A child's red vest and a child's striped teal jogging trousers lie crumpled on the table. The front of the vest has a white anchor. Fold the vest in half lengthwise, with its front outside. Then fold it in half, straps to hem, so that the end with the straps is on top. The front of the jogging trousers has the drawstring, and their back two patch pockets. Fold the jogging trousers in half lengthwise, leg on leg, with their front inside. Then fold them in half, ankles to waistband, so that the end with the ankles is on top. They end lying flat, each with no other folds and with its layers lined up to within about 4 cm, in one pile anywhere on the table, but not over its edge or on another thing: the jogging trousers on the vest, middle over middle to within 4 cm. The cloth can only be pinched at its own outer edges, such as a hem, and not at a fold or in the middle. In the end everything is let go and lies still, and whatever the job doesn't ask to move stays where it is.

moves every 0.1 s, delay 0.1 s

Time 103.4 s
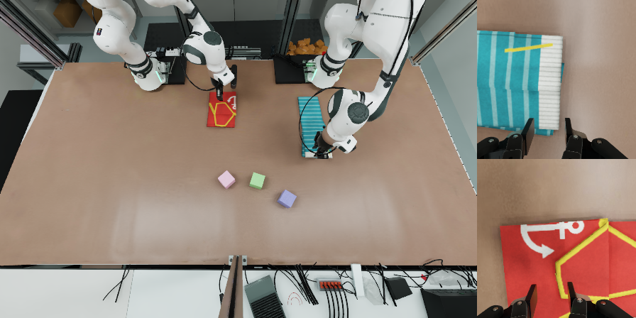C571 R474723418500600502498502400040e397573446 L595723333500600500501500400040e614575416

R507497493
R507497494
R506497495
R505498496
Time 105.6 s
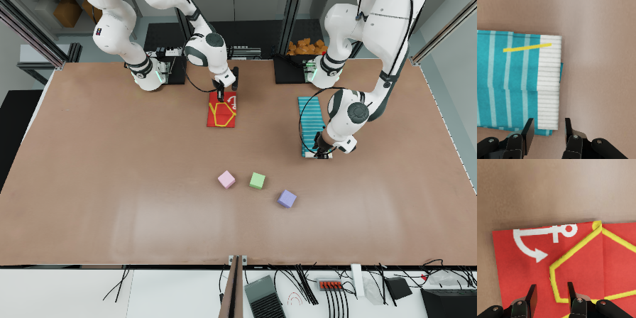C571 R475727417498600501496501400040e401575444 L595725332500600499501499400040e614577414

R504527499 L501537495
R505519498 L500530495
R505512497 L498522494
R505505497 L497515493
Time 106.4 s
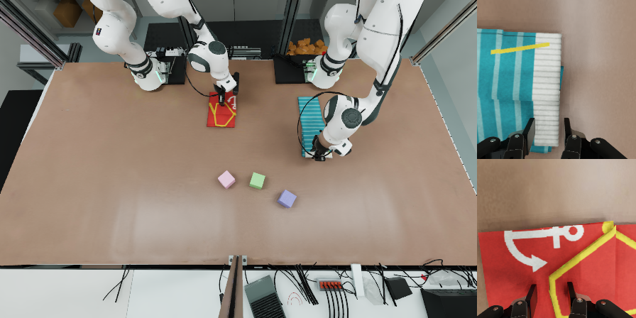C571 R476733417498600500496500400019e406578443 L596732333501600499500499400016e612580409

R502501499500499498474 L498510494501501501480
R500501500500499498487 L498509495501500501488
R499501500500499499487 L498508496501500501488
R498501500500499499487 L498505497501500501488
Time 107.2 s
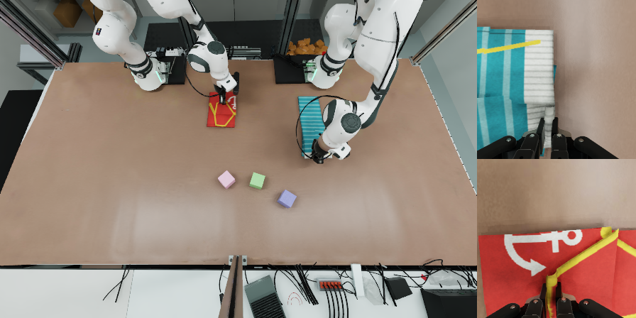C571 R477733416500600500498500400013e406579443 L595735331499600500499500400011e611582407

R498500501 L500498502
R498500501 L500498502
R498500501 L500498502
R498499501 L500498502
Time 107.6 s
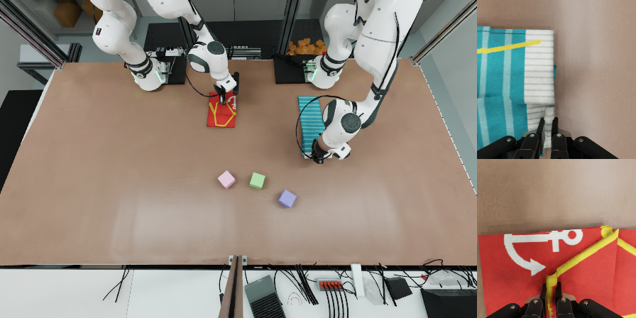C571 R477733416500600500498500400013e406579443 L595735331499600500499500400011e611582407

L500498502
L500498502
L500498502
L501498502
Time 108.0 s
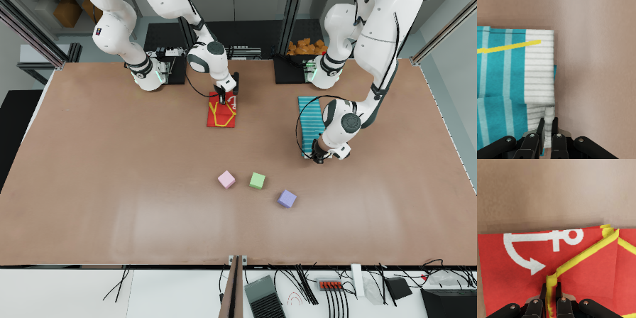C571 R476734417500600500498500400013e406578443 L595735331499600500499500400011e611582407

L501498502
L500498502
L500498502
L500498502
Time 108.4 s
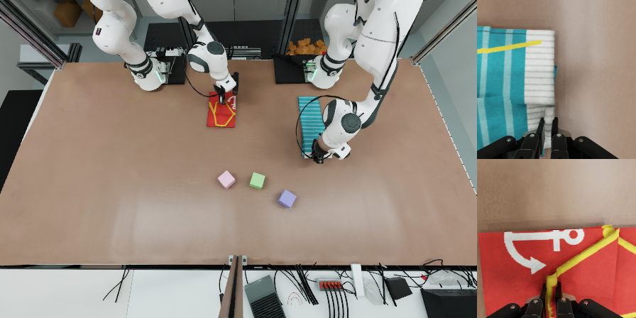C571 R476734417500600500498500400012e406578443 L595735331499600501499501400011e611582407

L500498501
L500498501
L500498501
L500498501
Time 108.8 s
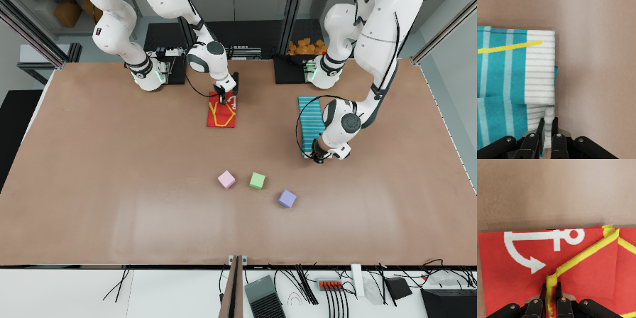C571 R476733417500600500498500400012e406578443 L595735331499600501499501400011e611582407

L500498501
hold
hold
hold
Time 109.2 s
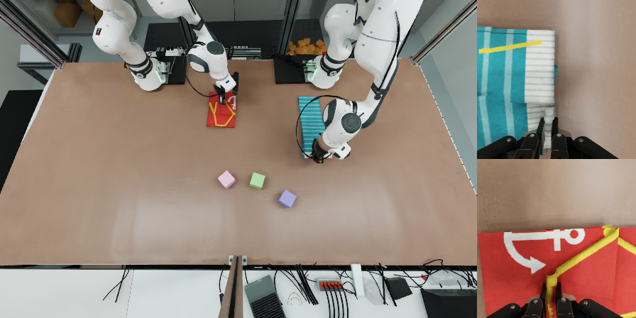C571 R476733417500600500498500400012e406578443 L595734331499600501499501400011e611581407

hold
hold
hold
hold
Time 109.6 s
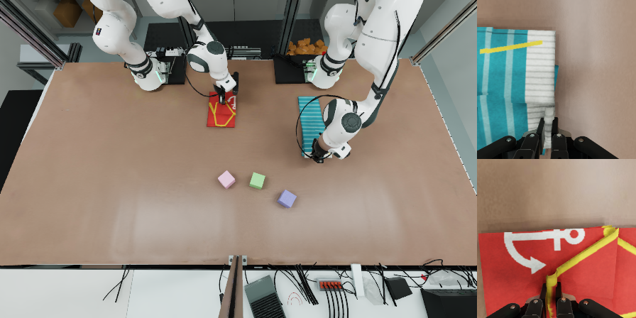C571 R476733417500600500498500400012e406578443 L595734331499600501499501400011e612581407

hold
hold
hold
hold
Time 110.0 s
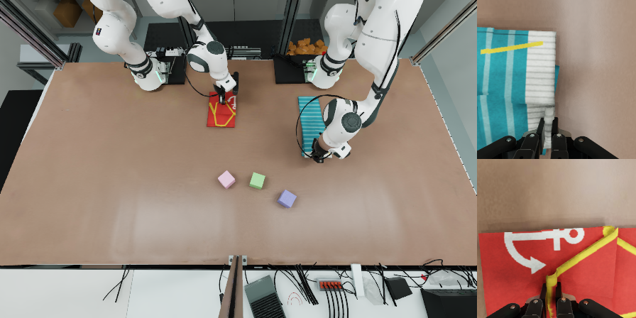C571 R476733417500600500498500400012e406578443 L595734332499600501499501400011e612581407

hold
R500494500 L500492499
R500488499 L500484499
R500473496 L501463500
R499461493 L502444502
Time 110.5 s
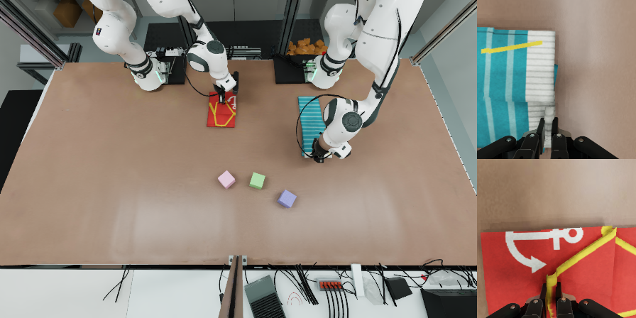C571 R476730416500600501497501400012e402576444 L594730331498600501499501400011e613578412

R499452484 L507422504
R499449476 L511407505
R498456464502499500490 L518400509499503498490
R499465453504499500490 L523399512498505498490
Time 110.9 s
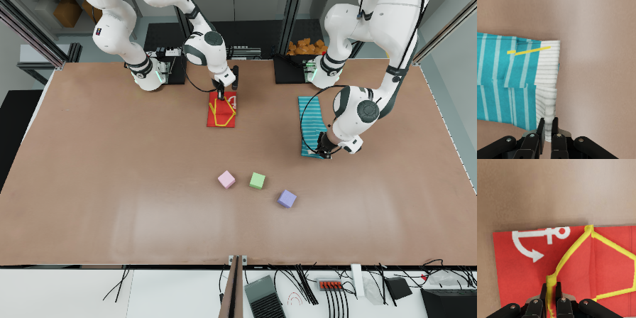C571 R475716412500600503497503400012e395572444 L596704332496600501498501400011e620571426

R500480443512499500490 L529402515499510499490
R503493438519500500490 L535406516499516501490
R505508437527500500490 L541409516500525503490
R508521436532500500490 L546411513500531504490
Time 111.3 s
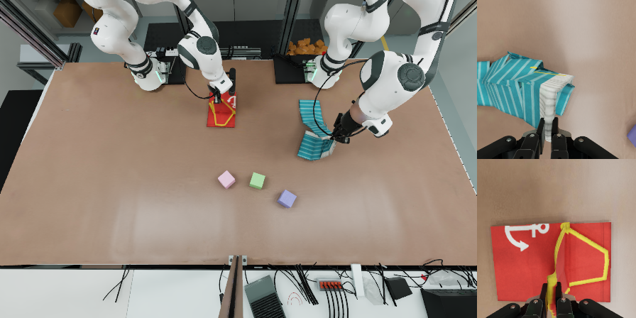C571 R472709398502597524498524403012e395575437 L604675338491600503479501402011e628566445

R511538440533500501490 L548412511501537505490
R513550443532500501490 L547413510503542507490
R515554454524500501490 L546416509505545507490
R515552465518500501490 L544418506506547507490
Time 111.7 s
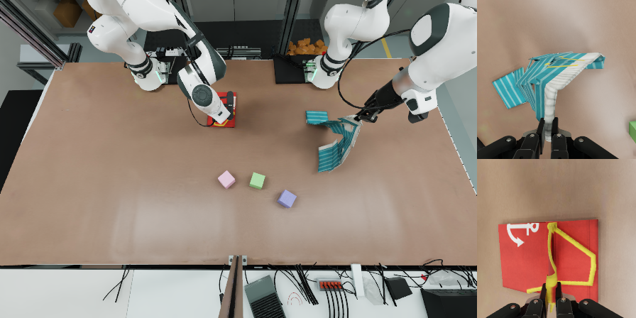C571 R472715385502587550498550414012e403584424 L615652345485598510443500418011e634565455

R514538478510500501528 L543420504508548506490
R512523487506500501528 L542421502510548505490
R509511491503500501528 L542421499511548502490
R506505493501500500520 L544423495512548499490
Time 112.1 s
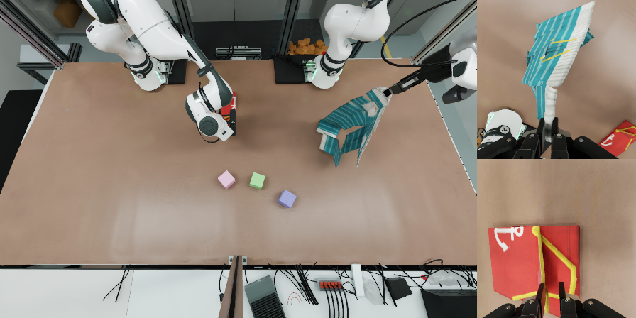C571 R474723381501582557499557418032e410594415 L626627353482595525409494458011e635565453

R503505492501501500508 L546423492513547495490
R500507492 L548422491513545493490
R499508492 L546429489512540491490
R499508493 L543437489510534490490
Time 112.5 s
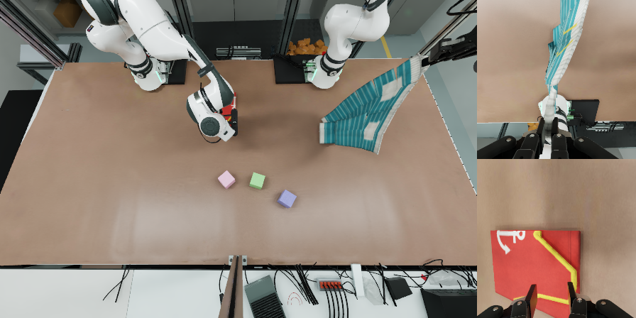C571 R475722380502582558499558418040e410595414 L639604359496592540401492508011e632566441

R500500492 L535455488508525490490
R500492491 L529470488506517490490
R498475484497501500500 L520484487504508491490
R495462478494502499500 L515492487502503492490
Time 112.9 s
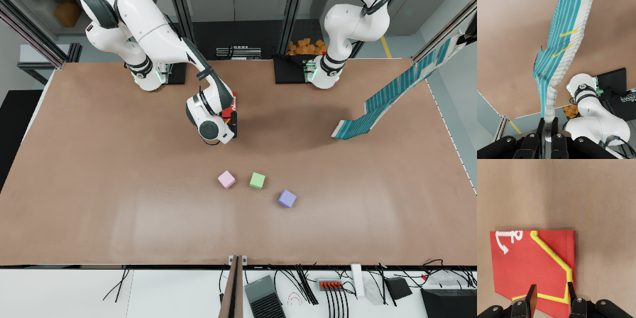C571 R476721378503581558499558419040e409594413 L646593359509590544406494533011e629568433

R484452474484506495500 L511496487502499492490
R473445473476510492500 L511497487501498492490
R464442480467514488500 L511498487501497491490
R457441492463516485500 L510498487501497491490
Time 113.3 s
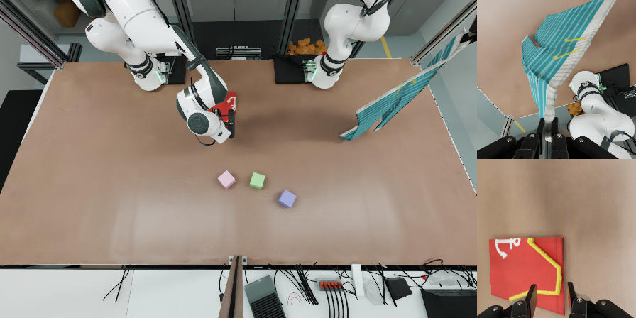C571 R474706365519591538495539408040e397583422 L647592359511589544406495533011e628568431

R459440508463515483500 L507498488501498493490
R463441520464513482500 L503498489501499495490
R471452525472510484500 L501498492501499497490
R479463524479508487500 L500498496
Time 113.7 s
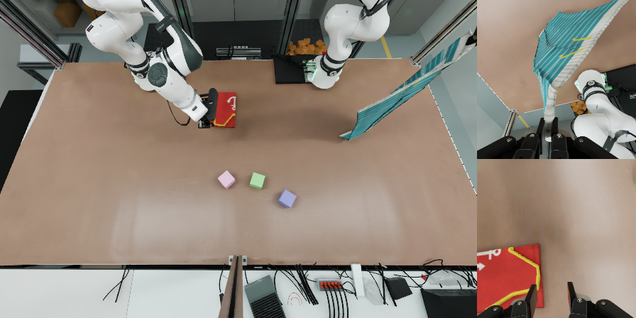C571 R467689365537593503487508401040e379569439 L649592356515588545405499532011e627569428

R485479518488505492500 L500498499
R491491510493503496500 L500498501
R496497505496502498500 L501499503
R500500502497502498500 L500500503
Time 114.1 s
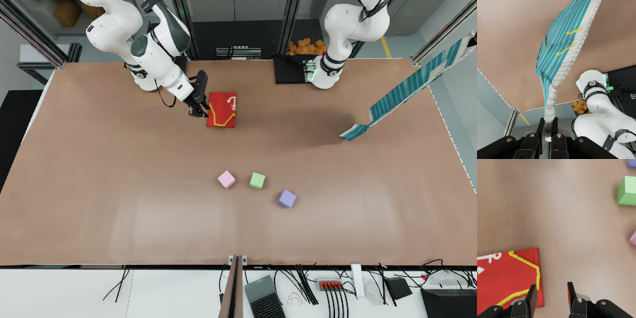C571 R463685368540591496485502401040e371566447 L649592355515588545405500532011e626570426

R501500502497502498500 L500501503
R501499502498502498500 L499501503
R500499504 L499501503
R500498503 L499501503
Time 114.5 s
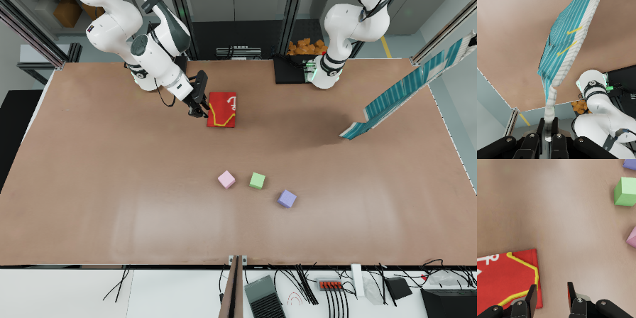C571 R464686368541591494484501401040e370566448 L649592355515588545405500532011e627570426

R499497502 L499501502
R499497501 L499501502
R498497501 L499501502
R499498500 L499501502
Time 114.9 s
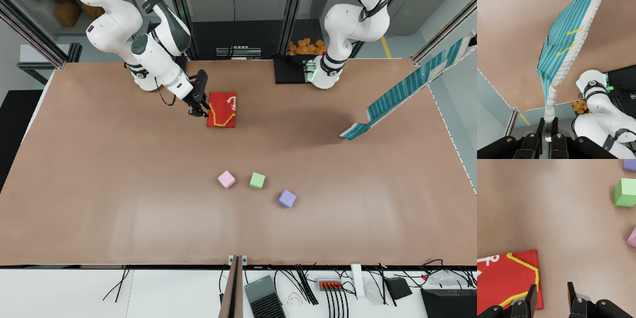C571 R464685369542591493484500401040e370566448 L649592355515588545405500532011e627570426

L499501502
L499501502
L499502502
L499502501
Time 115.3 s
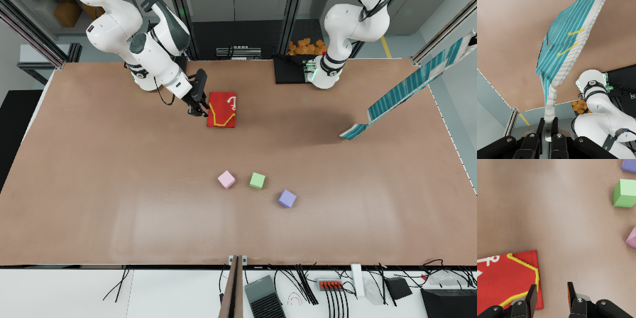C571 R464685369542590493483500401040e369566448 L649592356515588546405499532011e627570427

hold
L499501498
L500500497
L500500497
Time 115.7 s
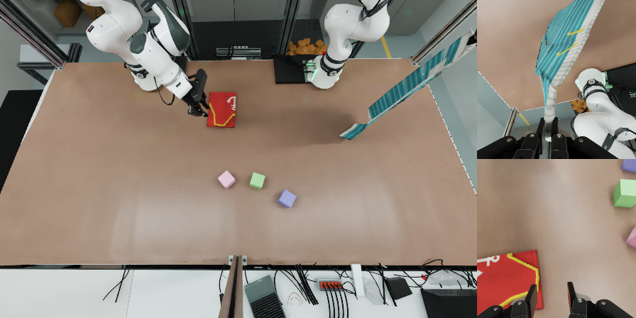C571 R464685369542590493483500401040e369566448 L649592357514588546405499532011e627569427

L500500497
L500500497
L500500497
hold
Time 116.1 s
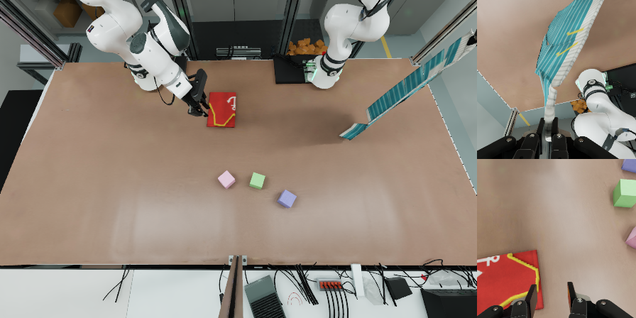C571 R464685369542590493483500401040e369566448 L649592356515588545405499532011e627569427

hold
hold
hold
hold
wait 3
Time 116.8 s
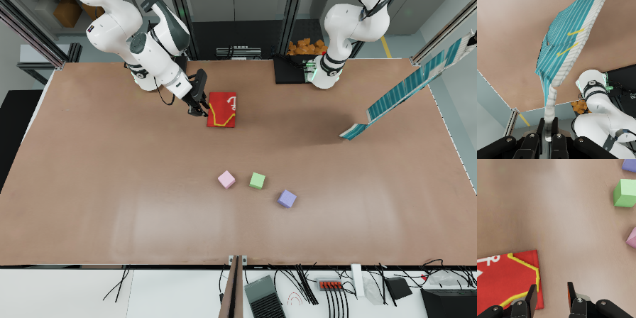C571 R464685369542590494484501401040e369566448 L649592356515588545405499532011e627569427

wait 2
L493504501
L487507503
L472520508
L460531514500500500490
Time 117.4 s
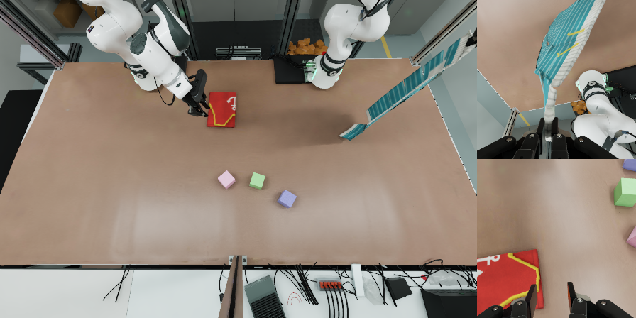C571 R464685369542591494484501401040e370566448 L645594355516588545405501531011e627569430

L447548521500499501490
L440560528499498502490
L439570533500497503490
L441576536500496503490
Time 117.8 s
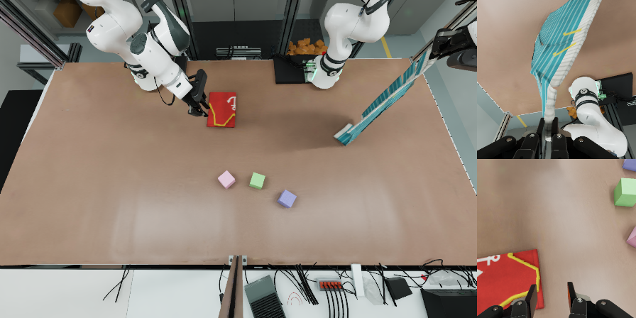C571 R464685369542591494484501401040e370566448 L629607358516588545404502529011e627567436

L444579536500495503490
L446580535499494503490
L447579534499493502490
L447578533499492502490
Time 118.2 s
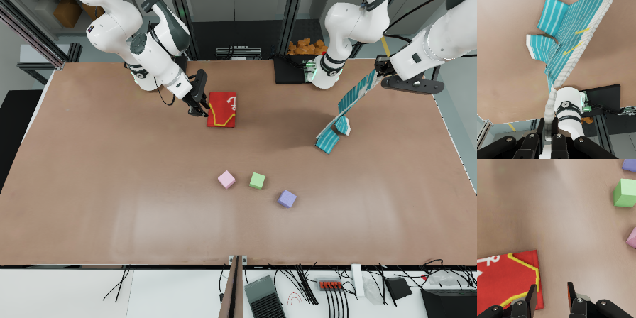C571 R464685369542591494484501401040e370566448 L609633365513588545403502523011e629565446

L447576532499491502490
L447575531498491503490
L447574530497491503490
L447572529497490503490
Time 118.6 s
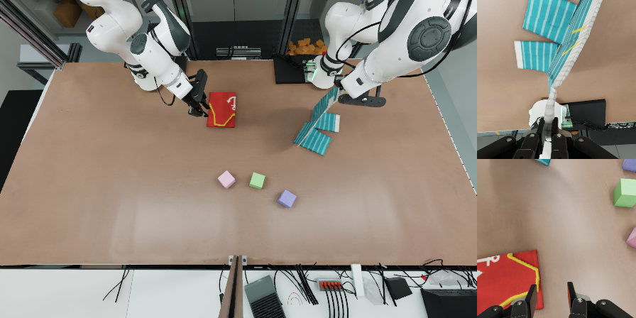C571 R464685369542591494484501401040e370566448 L592657372508590544401502515011e628565448

L447571529496490502490
L447570527495489502490
L446570526495489502490
L445571524495489502490
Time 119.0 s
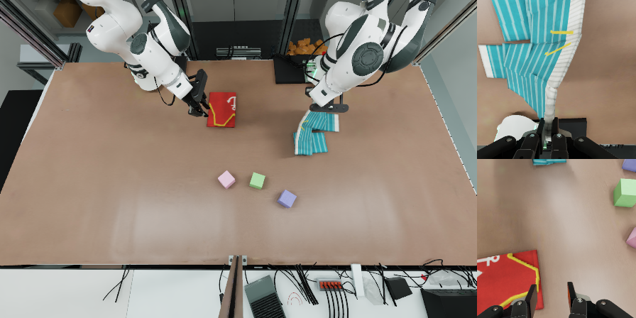C571 R464685369542591494484501401040e370566448 L575678379502592538400501504011e625565448

L445573522494489501490
L444575520493489500490
L443576519491490499490
L442576519490490499490
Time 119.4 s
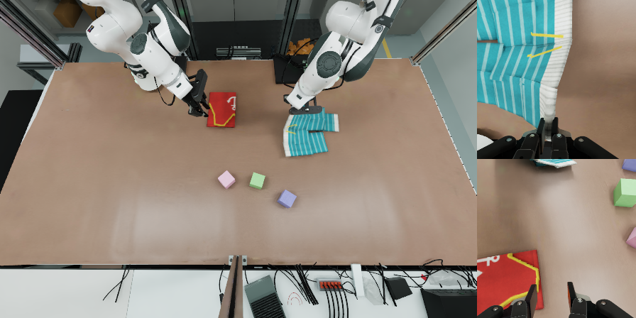C571 R464685369542591494484501401040e370566448 L557699385499596527400501494011e618566444

L441575520489491499490
L440575520488491499490
L442571519488493499490
L445569517487495497490
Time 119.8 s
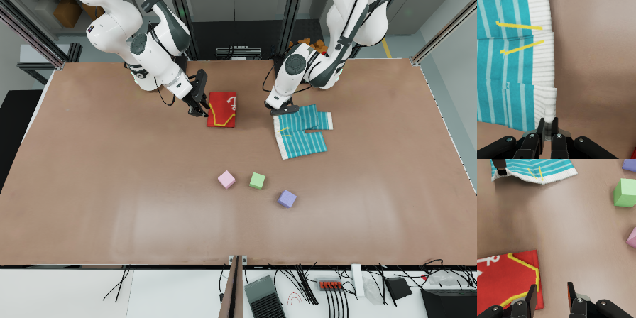C571 R464685369542591494484501401040e370566448 L539719392497599512401499484011e606570436

L454558512488497497490
L459549508490498497490
L470534501493499497490
L480524495495500498490
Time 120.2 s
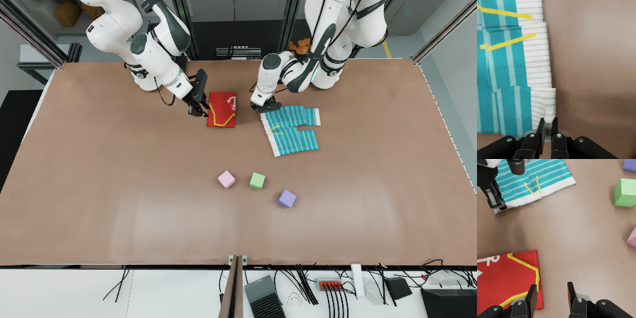C571 R464685369542591494484501401040e370566448 L527732398499600502402499481011e594575431

L490514491497501498490
L496508490
L500506490
L501505491
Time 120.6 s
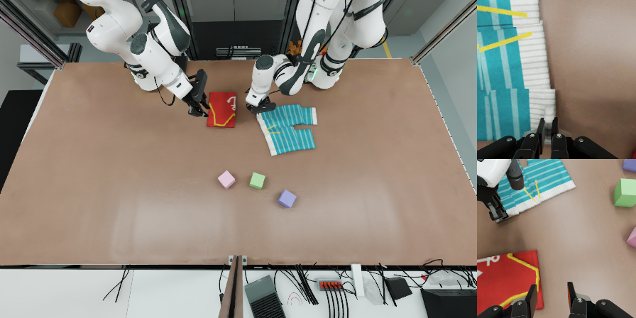C571 R464685369542591494484501401040e370566448 L525734397499600501402499481011e591578430

L501506493
L501506494
L501506495
L500505497
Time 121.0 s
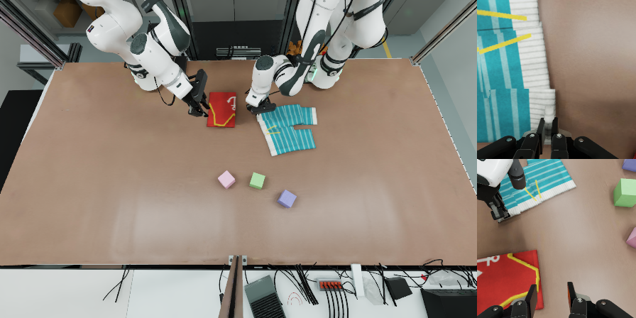C571 R464685369542591494484501401040e370566448 L525735396500600500402499482011e590578429

L500504498
hold
hold
hold
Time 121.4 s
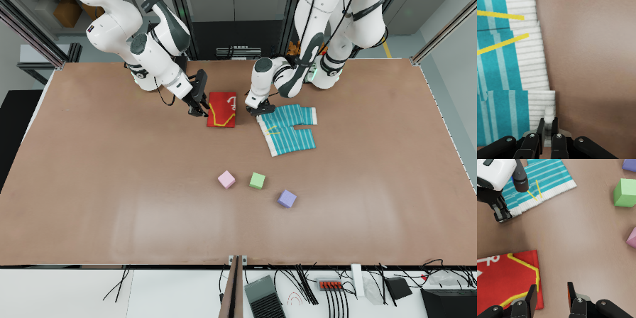C571 R464685369542591494484501401040e370566448 L525736395500600500402500482011e589579428

L501498501
L501498501
L501498501
L502498501
L502498501
L501498500
L501498500
L501497500
L501497500
L501497500
L501497500
L501497500
L501497500
L501497500500500500528
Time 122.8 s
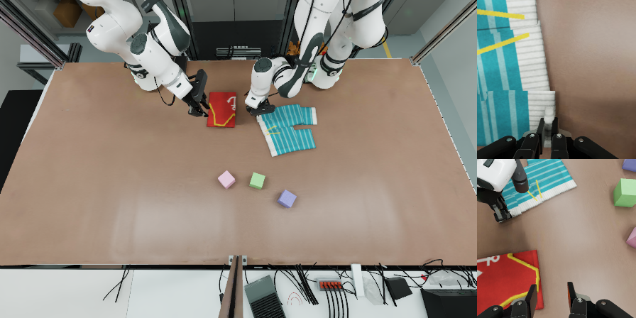C571 R464685369542591494484501401040e370566448 L525736396500600500402500482011e589579428

L501498500500500500528
L501498500500500500528
L501498501500500500516
hold
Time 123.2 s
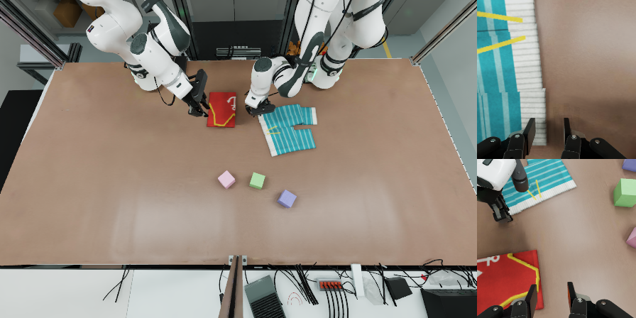C571 R464685369542591494484501401040e370566448 L525735395500600500402500482039e589579429

hold
L501499501
L501499501
L501491501
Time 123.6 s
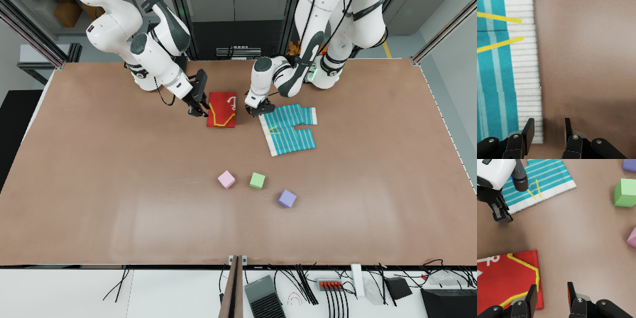C571 R464685369542591494484501401040e370566448 L525734395501600500402501482039e590578429

L501484501
L505474500500504500500
L509466499500509501500
L521465496500522501500
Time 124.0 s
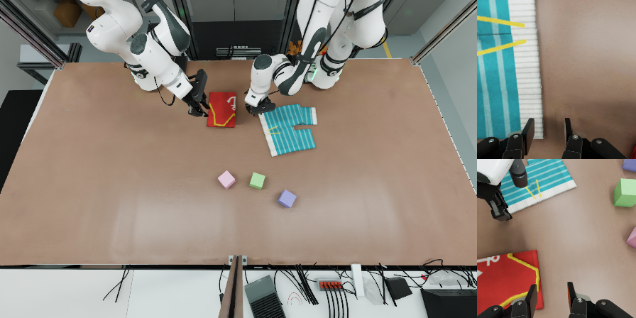C571 R464685369542591494484501401040e370566448 L526728394501600499401501487039e595575432

R500500501 L532466493500532501500
R504503503500502501500 L544475488500543501500
R508506505500504502500 L551484485500550501500
R519513509500509503500 L552491483500555501500
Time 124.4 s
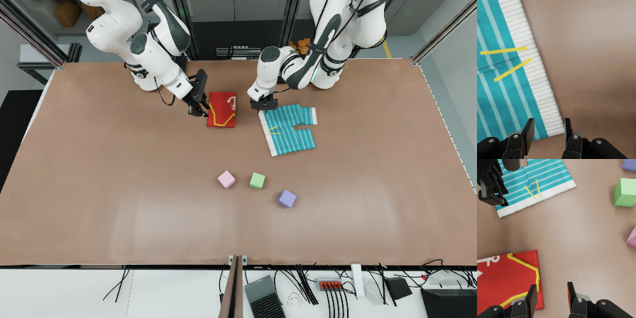C571 R465685370542591494481502402040e371566448 L537720390501600498405502530039e604571436

R528520512500513505500 L549495482500557502500
R539529515499518507500 L540497480500557503500
R547537516500522508500 L533499477499558504500
R552540516500523508500 L526500473500558505500
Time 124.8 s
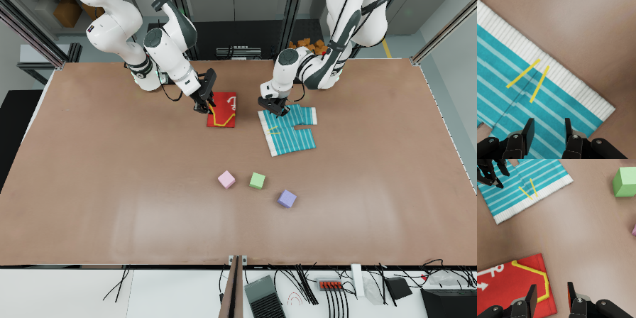C571 R472690375534593489466502406040e376567446 L549719384502600498433502574039e610569437

R543532509500517505500 L515501480500540505500
R546532509501518504500 L511501478500540505500
R550533511501520504500 L506502472500545505500
R557536518502523505500 L504504465500553505500
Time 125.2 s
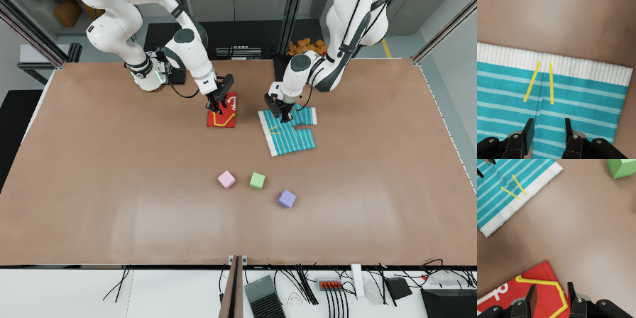C571 R483698379525596485446501416040e387570441 L555719378499600500474500597039e612568436

R562540524504524505500 L499506456500555505500
R563542525505524506500 L493509450500556505500
R563543523505524506500 L484515446502557504500
R562544521505525506500 L478521444503557503500
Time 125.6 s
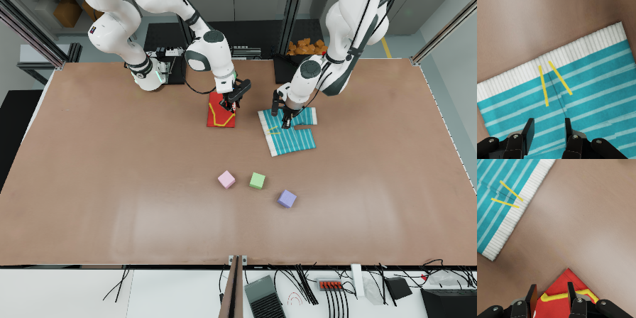C571 R501709388515598486423502437040e403579436 L557717364496600500540502592039e611570431

R562544520505525506500 L470525442504557502500
R562544521505525505500 L465528440505557502500
R558542520505522504500 L464530444505553502500
R554539521505520503500 L466530446504548502500
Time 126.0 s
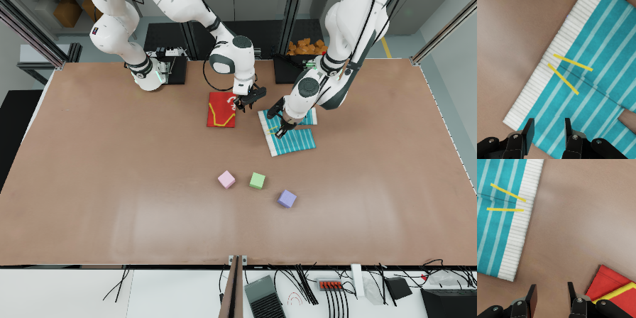C571 R514718393507599488410501456040e415588435 L551719352497600504579500561039e607575421

R543532517504516502500 L472528456503537502500
R534525514503512502500 L478525466503528502500
R522517511502507501500 L484521478503517502500
R514512509502504500500 L489517486502510502500
